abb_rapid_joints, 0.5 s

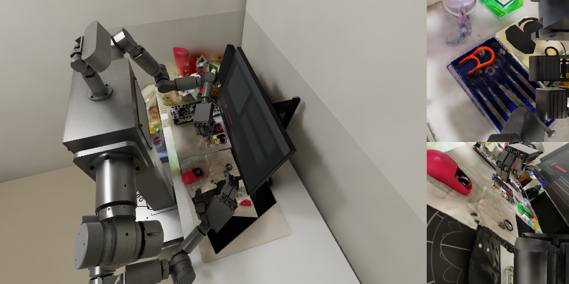R joints -132 95 -90 109 142 -54 73, 277 -213 143, 2 89 -45, -100 -2 -8, 110, tips -62 -34 151, -96 -160 147, -71 -179 144, -6 -90 64. L joints -113 -78 -86 61 -76 -113 -49, 352 188 36, 26 16 -95, -3 -98 -18, 5, tips -58 99 110, -55 110 109, -29 126 115, -11 105 33. Camera 181 -537 973, 16 55 -82, 96 -28 0
T_ROB_R: MoveAbsJ [-131.7,95.3,-90.3,109.1,142.5,-54.1,72.8], vmax, fine, tool0;
T_ROB_R: g_MoveTo 110.3;
T_ROB_R: Set_thumb [-61.6,-34.1,151.3];
T_ROB_R: Set_index [-95.7,-159.5,147.2];
T_ROB_R: Set_middle [-70.8,-178.5,144.1];
T_ROB_R: Set_ring [-5.6,-90.0,63.6];
T_ROB_L: MoveAbsJ [-113.4,-78.5,-86.0,61.4,-76.0,-112.7,-49.5], vmax, fine, tool0;
T_ROB_L: g_MoveTo 4.7;
T_ROB_L: Set_thumb [-57.7,98.6,109.8];
T_ROB_L: Set_index [-55.2,109.7,109.1];
T_ROB_L: Set_middle [-28.6,125.8,115.2];
T_ROB_L: Set_ring [-11.0,104.9,32.5];

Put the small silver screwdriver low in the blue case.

T_ROB_R: g_MoveTo 111.6;
T_ROB_R: Set_thumb [-61.8,-34.7,151.2];
T_ROB_R: Set_index [-95.3,-158.9,147.3];
T_ROB_R: Set_middle [-70.5,-178.2,144.2];
T_ROB_R: Set_ring [-5.6,-90.1,64.0];
T_ROB_L: MoveAbsJ [-114.3,-78.5,-85.7,59.3,-75.6,-112.8,-48.0], vmax, fine, tool0;
T_ROB_L: g_MoveTo 4.2;
T_ROB_L: Set_thumb [-57.3,98.4,109.8];
T_ROB_L: Set_index [-55.3,110.0,109.3];
T_ROB_L: Set_ring [-11.1,104.9,32.3];
